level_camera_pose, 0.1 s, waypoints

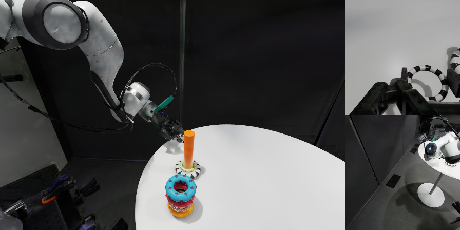R 42 467 649, 79 53 -32, -37 -1 -93, 58. Camera 542, -1 47 88, 100 1 0
R511617412579553468463499407058

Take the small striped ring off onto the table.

R512628414581550469464499407048
